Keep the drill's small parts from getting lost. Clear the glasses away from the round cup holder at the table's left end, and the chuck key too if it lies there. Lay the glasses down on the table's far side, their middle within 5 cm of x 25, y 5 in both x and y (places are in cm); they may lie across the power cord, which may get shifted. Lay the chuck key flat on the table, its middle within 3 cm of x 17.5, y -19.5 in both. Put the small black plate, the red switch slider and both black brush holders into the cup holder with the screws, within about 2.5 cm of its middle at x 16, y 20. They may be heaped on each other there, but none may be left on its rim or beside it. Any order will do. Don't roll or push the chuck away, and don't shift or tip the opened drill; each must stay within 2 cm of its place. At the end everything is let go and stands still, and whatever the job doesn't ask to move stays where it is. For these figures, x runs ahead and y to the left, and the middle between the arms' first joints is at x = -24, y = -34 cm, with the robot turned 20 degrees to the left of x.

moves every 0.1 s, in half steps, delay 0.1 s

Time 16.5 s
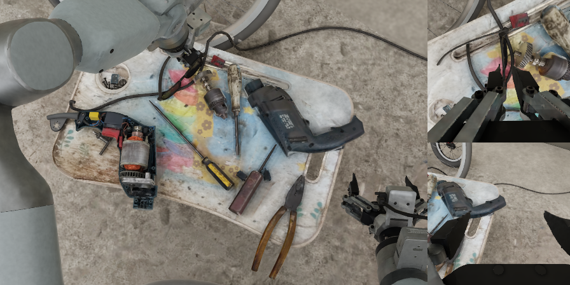C574 R577764311506557582600500493092e618725170 L488792376513599509570497429014e441656314

L523480523502562502515
L521492521502562502511
L521498521502562504500
L525502519502562504500
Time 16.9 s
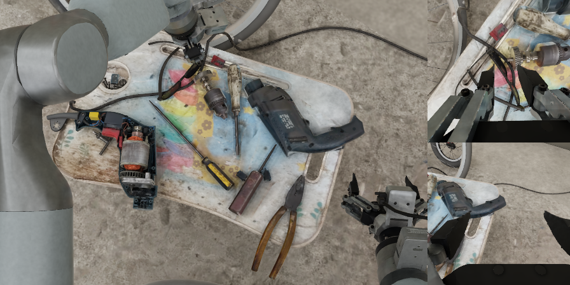C574 R577764311506557582600500493092e618725170 L493789378514599502529498404029e451655315

L525500522502562502500e523542509
L523504523502562502500e515550509
L533504522502562500500
L533518520502560502500
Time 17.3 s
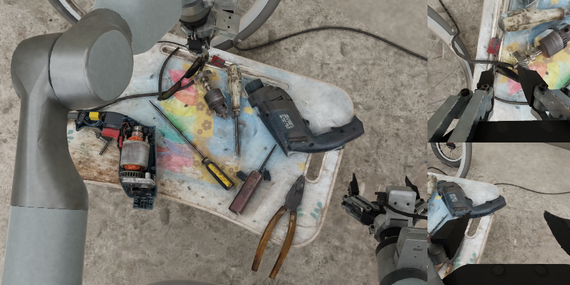C574 R577764311506557582600500493092e618725170 L500789381512599495475499403029e459665316

L529530522502556502500
L511540517502530502500e512572503
L503538516504504500500e492554502
L504520506
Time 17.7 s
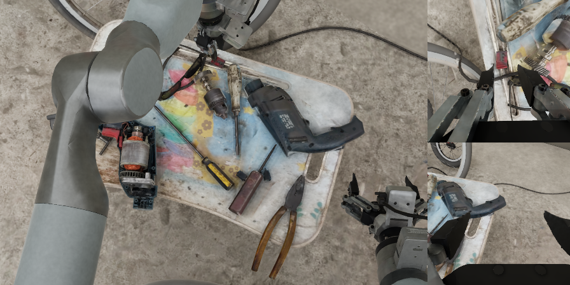C574 R577764311506557582600500493092e618725170 L503796384509599494452499413029e465676317

L498506502
hold
hold
hold
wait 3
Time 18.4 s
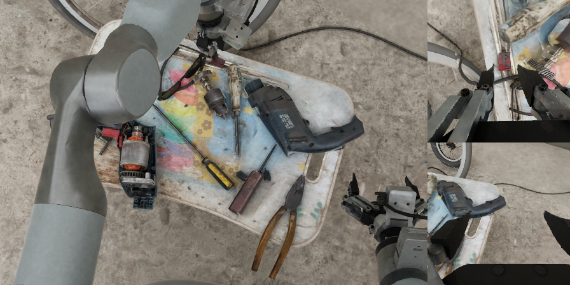C574 R577764311506557582600500493092e618725170 L504797384510599494453500412029e464679317

hold
L500518500
L500536500500498500500
L502540496
L506532498
L504518502
